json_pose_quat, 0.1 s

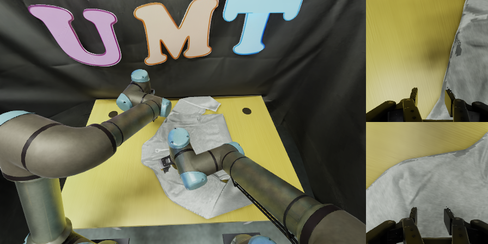R 333 -27 101, 3 -1 -100, 95 32 3, 44. L 653 143 106, 1 -1 -100, -26 -97 0, 44. Camera 15 -21 901, 61 -3 -79, -4 -100 1
{"right": {"position": [0.333, -0.027, 0.101], "rotation": [0.014, 0.583, 0.812, 0.006], "gripper": 0.044}, "left": {"position": [0.653, 0.143, 0.106], "rotation": [0.003, 0.991, -0.130, 0.008], "gripper": 0.044}}

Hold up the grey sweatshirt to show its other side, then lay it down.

{"right": {"position": [0.320, -0.018, 0.100], "rotation": [0.014, 0.638, 0.770, 0.005]}, "left": {"position": [0.666, 0.134, 0.102], "rotation": [0.003, 0.990, -0.143, 0.002]}}
